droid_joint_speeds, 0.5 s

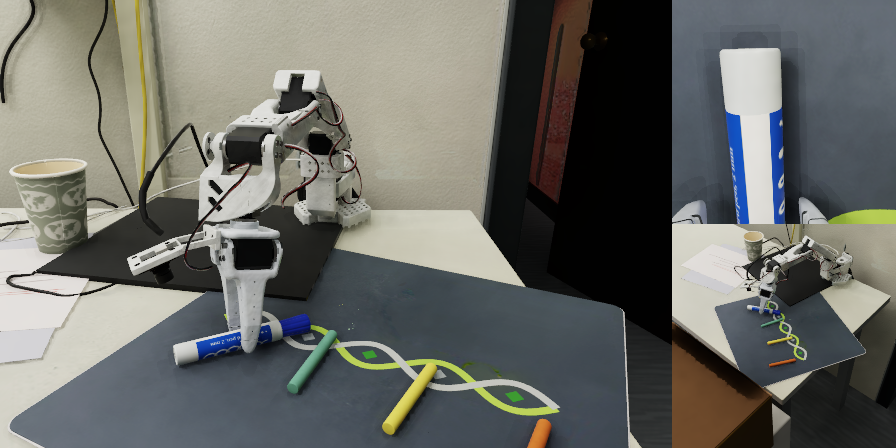R joints 3 50 -43 67 42, 315 -12 20, 28 1 -96, -77 -59 -23, 29. Camera 679 135 265, -92 -17 -36, -18 98 1

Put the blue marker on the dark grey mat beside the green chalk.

[0.01, -0.21, -0.07, 0.30, 0.01, 0.70]
